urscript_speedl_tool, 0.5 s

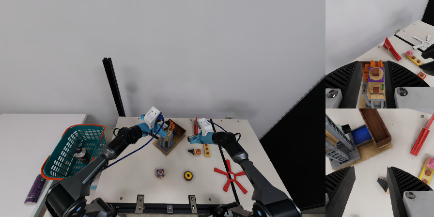R 202 669 429, -31 78 54, 92 11 38, 47. L 26 553 452, 61 42 67, 74 2 -67, 29. Camera 853, 2 71 70, 100 -3 0

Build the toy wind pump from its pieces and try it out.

speedl(in_tool([-0.061, 0.107, 0.066, -0.23, -0.31, 0.30]), a=5) # right
rq_move(127) # right
speedl(in_tool([0.000, 0.000, -0.004, -0.01, 0.00, 0.00]), a=5) # left
rq_move(176) # left
